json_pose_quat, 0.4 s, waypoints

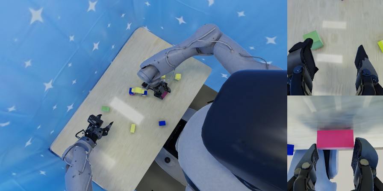R 254 -136 33, -56 4 -83, -8 -100 0, 56. L 443 189 123, 7 -82 -57, -100 -9 -1, 63. Camera 260 88 1032, 10 -14 -98, -82 -57 0
{"right": {"position": [0.254, -0.136, 0.033], "rotation": [0.011, -0.955, 0.039, 0.293], "gripper": 0.056}, "left": {"position": [0.443, 0.189, 0.123], "rotation": [0.312, 0.652, -0.600, 0.343], "gripper": 0.063}}

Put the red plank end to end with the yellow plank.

{"right": {"position": [0.287, -0.124, 0.148], "rotation": [-0.002, -0.995, -0.028, 0.091], "gripper": 0.045}, "left": {"position": [0.443, 0.190, 0.123], "rotation": [0.311, 0.652, -0.599, 0.344], "gripper": 0.062}}
